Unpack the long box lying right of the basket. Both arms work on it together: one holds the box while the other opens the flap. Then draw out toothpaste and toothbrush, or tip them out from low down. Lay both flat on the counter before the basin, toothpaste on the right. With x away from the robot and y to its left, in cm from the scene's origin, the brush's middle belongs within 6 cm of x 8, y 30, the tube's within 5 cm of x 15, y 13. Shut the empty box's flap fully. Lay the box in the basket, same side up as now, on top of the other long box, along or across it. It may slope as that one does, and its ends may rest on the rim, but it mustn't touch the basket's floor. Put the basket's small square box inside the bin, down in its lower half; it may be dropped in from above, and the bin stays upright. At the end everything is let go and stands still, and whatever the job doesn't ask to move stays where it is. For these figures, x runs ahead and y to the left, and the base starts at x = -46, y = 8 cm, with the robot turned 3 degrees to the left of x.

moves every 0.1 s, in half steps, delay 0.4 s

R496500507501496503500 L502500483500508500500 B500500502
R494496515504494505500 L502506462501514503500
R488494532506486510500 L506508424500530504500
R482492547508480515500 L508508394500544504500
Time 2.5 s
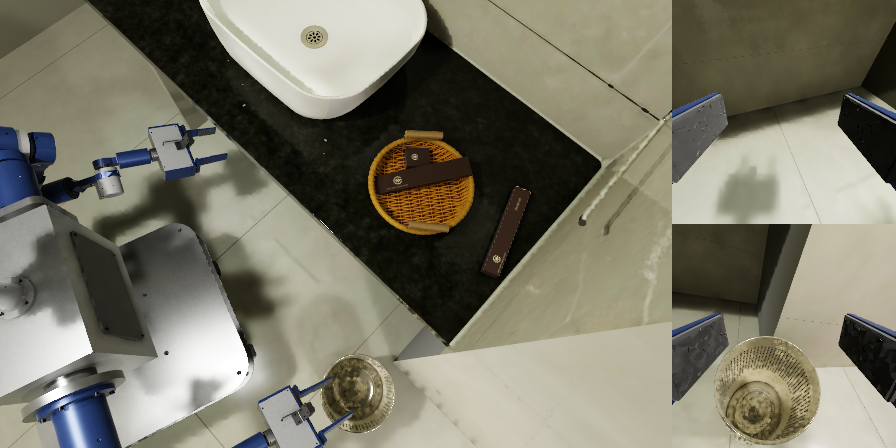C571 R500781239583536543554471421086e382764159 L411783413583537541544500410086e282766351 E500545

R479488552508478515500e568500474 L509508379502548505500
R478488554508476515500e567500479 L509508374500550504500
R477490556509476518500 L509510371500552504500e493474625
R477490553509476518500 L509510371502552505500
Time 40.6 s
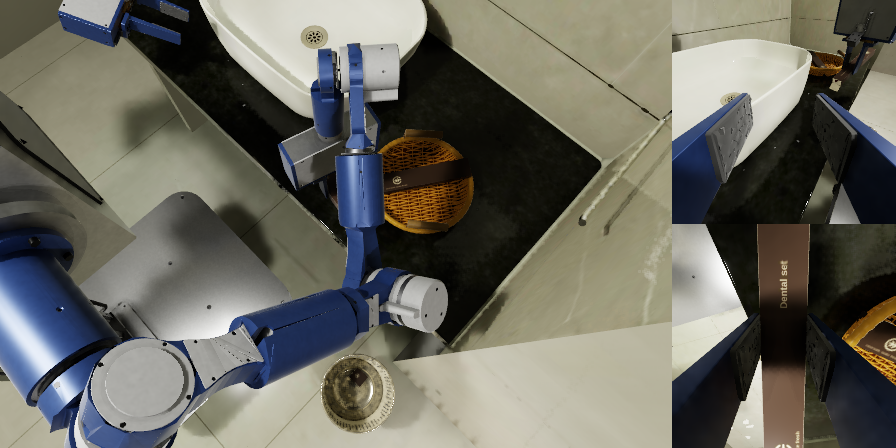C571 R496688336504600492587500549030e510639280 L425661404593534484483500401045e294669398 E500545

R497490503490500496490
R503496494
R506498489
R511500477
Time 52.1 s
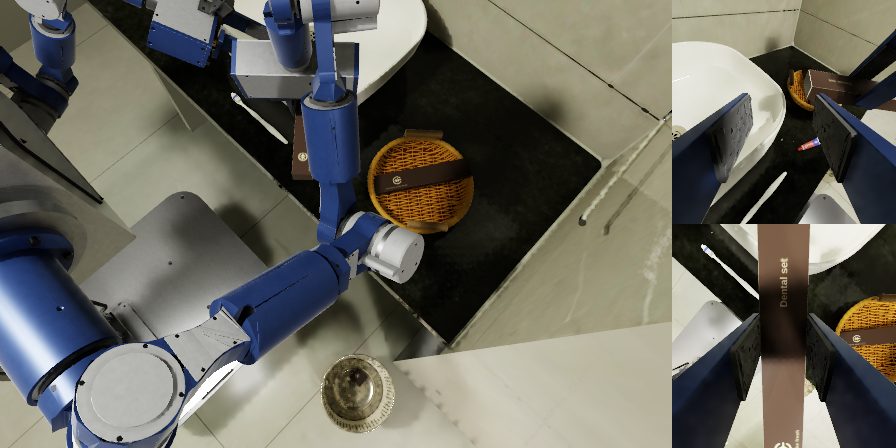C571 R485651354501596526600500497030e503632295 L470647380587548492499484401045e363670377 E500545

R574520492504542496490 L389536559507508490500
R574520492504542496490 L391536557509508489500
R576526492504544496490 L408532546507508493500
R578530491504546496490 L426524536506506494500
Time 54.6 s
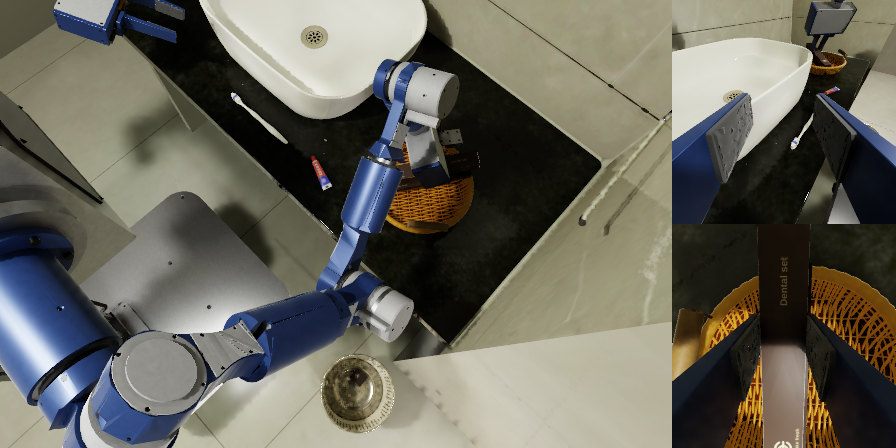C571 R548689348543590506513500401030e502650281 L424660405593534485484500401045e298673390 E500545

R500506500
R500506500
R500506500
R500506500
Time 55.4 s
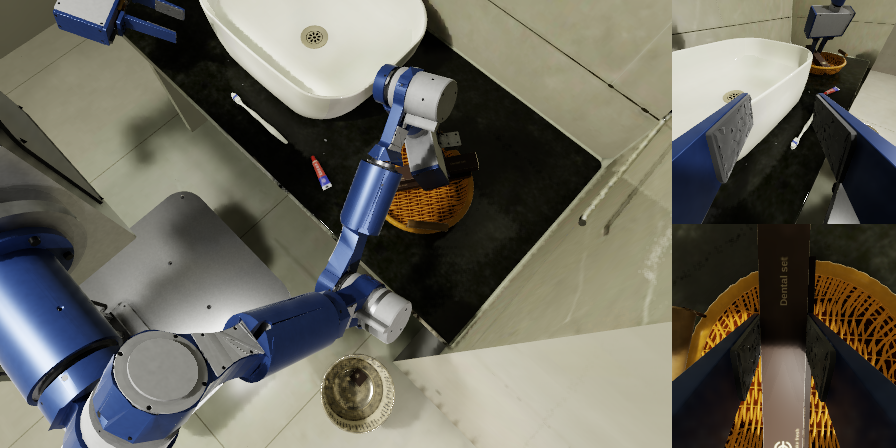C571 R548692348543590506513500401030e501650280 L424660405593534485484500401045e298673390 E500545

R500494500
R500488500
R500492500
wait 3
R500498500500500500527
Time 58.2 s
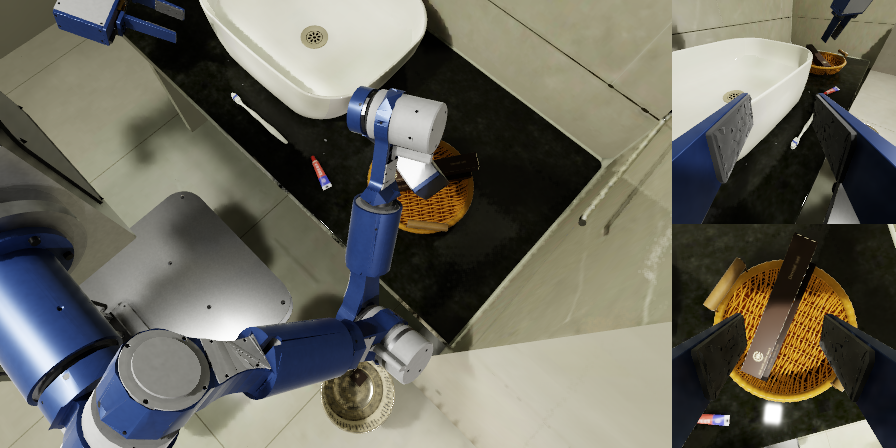C571 R534673340538589526556500417056e509651268 L424660405593534485484500401045e298673390 E500545

R493498493500492500500
hold
hold
hold
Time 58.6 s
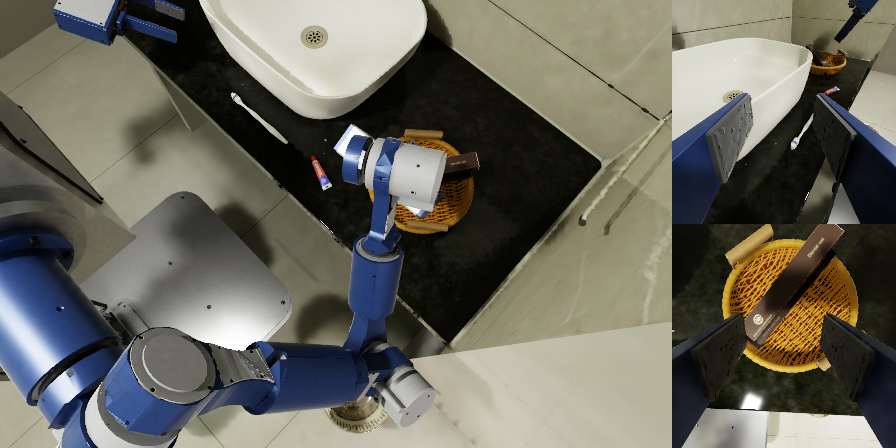C571 R527672333531588535576499435056e510653257 L424660405593534485484500401045e298673390 E500545

hold
hold
hold
hold
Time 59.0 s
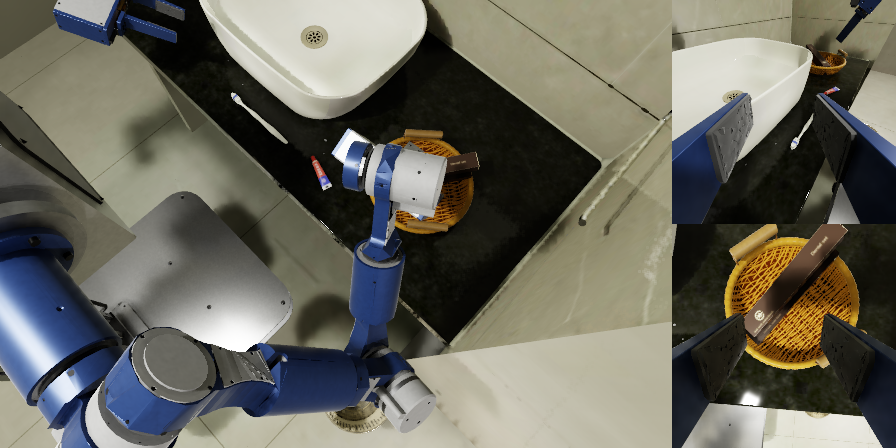C571 R527671333530588536577499436056e511653256 L424660405593534484484500401045e298673390 E500545

hold
hold
hold
hold
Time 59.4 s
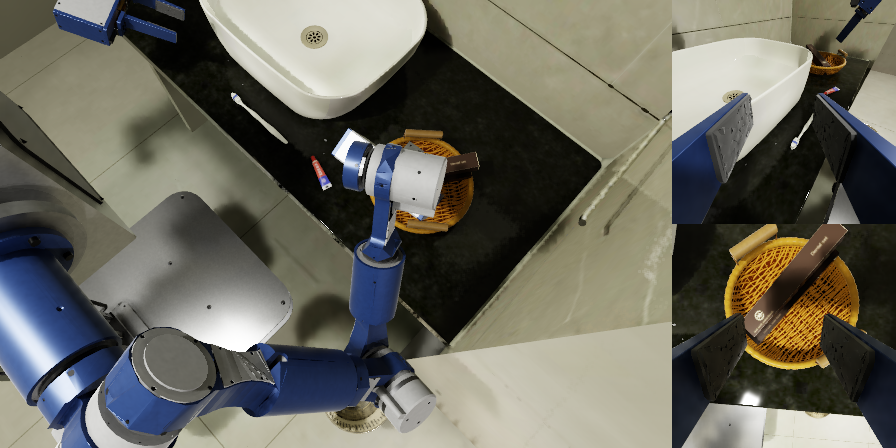C571 R527671333530588536577499436056e511653256 L424660405593534484484500401045e298673390 E500545

hold
hold
hold
hold
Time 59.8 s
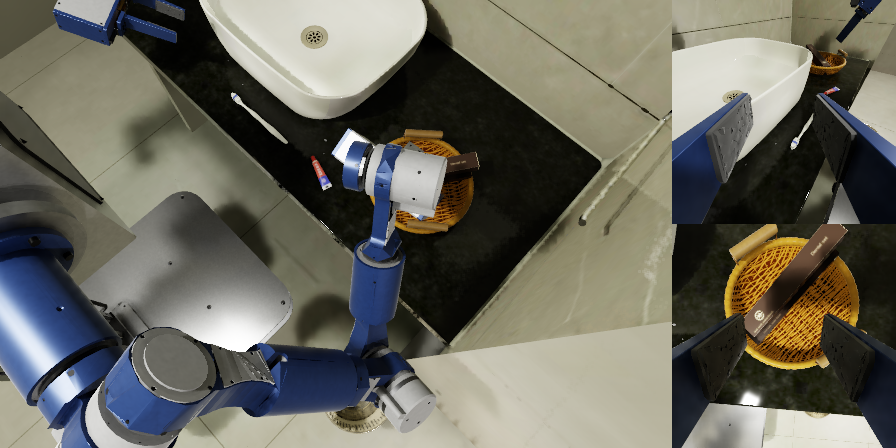C571 R527671333530588536577499436056e511653256 L424660405593534484484500401045e298673390 E500545

done
